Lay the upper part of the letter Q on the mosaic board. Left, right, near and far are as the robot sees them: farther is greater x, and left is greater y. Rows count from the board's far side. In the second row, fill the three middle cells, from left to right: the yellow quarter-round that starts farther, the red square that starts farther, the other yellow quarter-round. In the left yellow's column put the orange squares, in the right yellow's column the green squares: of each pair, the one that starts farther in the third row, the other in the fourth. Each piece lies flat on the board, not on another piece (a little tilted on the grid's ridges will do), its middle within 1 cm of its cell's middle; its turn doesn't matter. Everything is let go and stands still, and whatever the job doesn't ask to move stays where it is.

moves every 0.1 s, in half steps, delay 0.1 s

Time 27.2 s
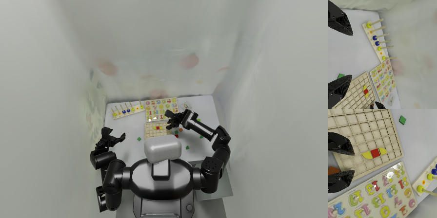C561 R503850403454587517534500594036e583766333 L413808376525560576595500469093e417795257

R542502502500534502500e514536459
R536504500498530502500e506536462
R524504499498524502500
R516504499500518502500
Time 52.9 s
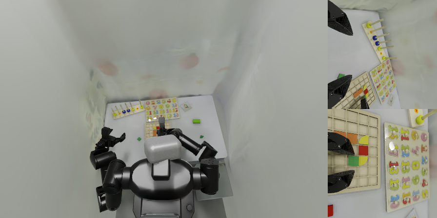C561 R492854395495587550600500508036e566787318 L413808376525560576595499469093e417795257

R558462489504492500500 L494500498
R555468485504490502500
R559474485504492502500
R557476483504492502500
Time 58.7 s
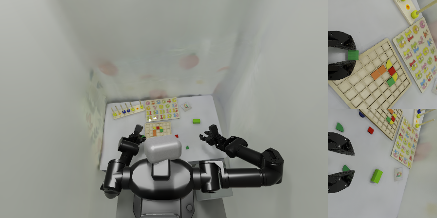C561 R571829376468575558587500549036e625720285 L454851379525584548588501452023e420799276

L573486515504474496490
L575488514502474496490
L571494515500472498490
L563496517500472500490
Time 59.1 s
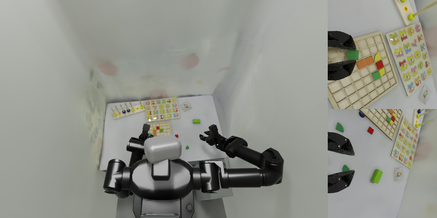C561 R571829376468575558587500549036e625720285 L468849382517583554595500470023e438801277

L553500520496468502490
L563504519494464500490e495498556
L543504512494472500490e486498547
L540512506490474502490e500498544
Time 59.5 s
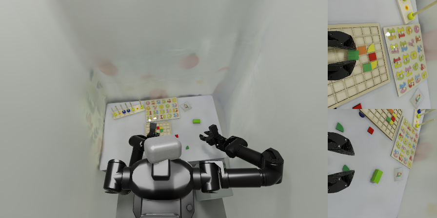C561 R571829376468575558587500549036e625720285 L478849385510582556598500483023e439801282

L536518508492478502490
L540512508494484500490
L524506503496494500490e493498526
L516508507498496500490
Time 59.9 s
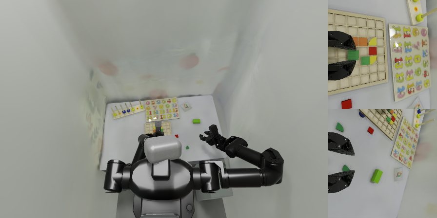C561 R571829376468575558587500549036e625720285 L486851386501586552600499500023e441800289

L510512508498492502490
L516510503498494500490
L514508503498496500490e489496521
L508506504e481496525
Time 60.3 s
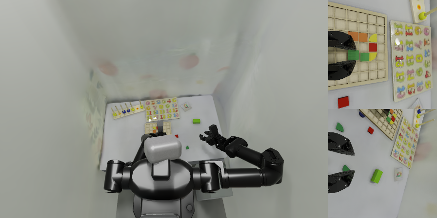C561 R571829376468575558587500549036e625720285 L489853387498586550600500503023e441800292

L502508504500498502490
L502510502
L502512502498498502490e481496519
L504510502e473496525
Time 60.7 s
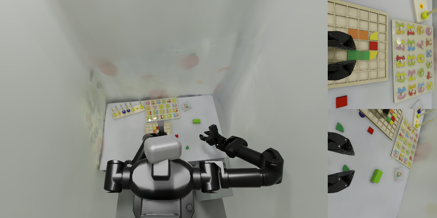C561 R571829376468575558587500549036e625720285 L490855387497587549600500506023e439799295

L496504504
hold
hold
hold
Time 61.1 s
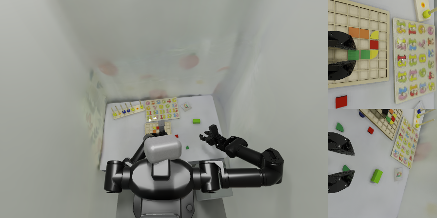C561 R571829376468575558587500549036e625720285 L491856388497587549600501506023e436799298

hold
L498504500502498500505
L498510498
L500512494500500500507
L500510496e473496515
L500506498498500500514e475496517
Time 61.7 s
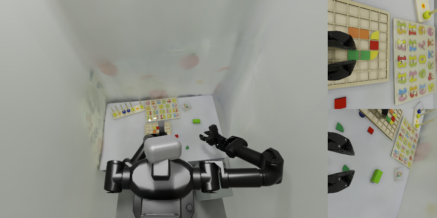C561 R571829376468575558587500549036e625720285 L491857387497587549600500507024e435799298

L494502502500502502514
L500500500500500500511
hold
hold
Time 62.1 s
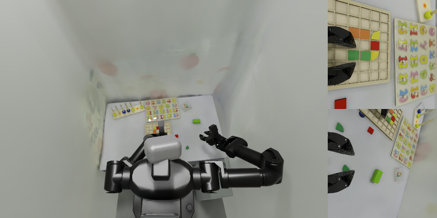C561 R571829376468575558587500549036e625720285 L490858387496587549600500507036e433798300

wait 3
L498486500500500500508
L498474500502500500508
L494456500504500500540
L488446495504500500540e474498503
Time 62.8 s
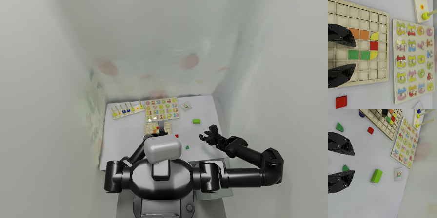C561 R571829376468575558587500549036e625720285 L490854387496587550600501507047e432798300

L482442495508500500536e464498500
L476444495512500501519
L478446491510500500508
L477448487510500500500
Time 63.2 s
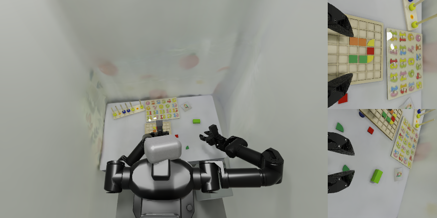C561 R571829376468575558587500549036e625720285 L486843385496584554600501507088e427798299

L480454493508500500500
L488462495
L492478500
L496492504
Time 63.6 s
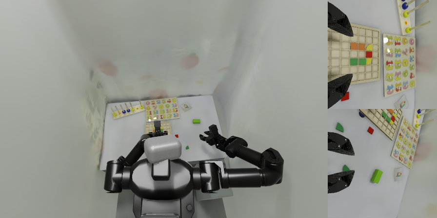C561 R571829376468575558587500549036e625720285 L484835383496582557600500507089e424798297

L498498502
L498498502
L498498502
L498498502
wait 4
L504508510498502500460
L509518520496502500460
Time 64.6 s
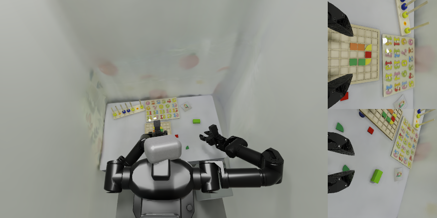C561 R571829376468575558587500549036e625720285 L483835384496582557600500507086e424798297

L515532531494502500460
L522542539492502498472
L515528523494500500487
L511526518494500500494e500490532
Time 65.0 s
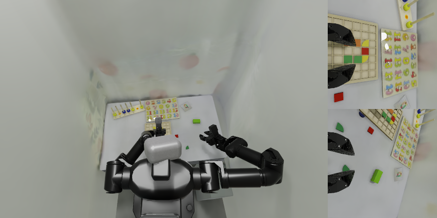C561 R571829376468575558587500549036e625720285 L486840390497584554600500505044e427797302

L515532517494502500500e498488534
L509534522494502502500
L508522510
L508518506
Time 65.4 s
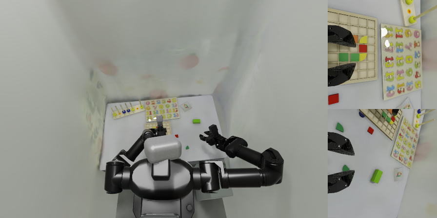C561 R571829376468575558587500549036e625720285 L488846394497586551600500505039e427795308

L508520506e493492514
L506520504498502500500e489490519
L502518504
L502514502
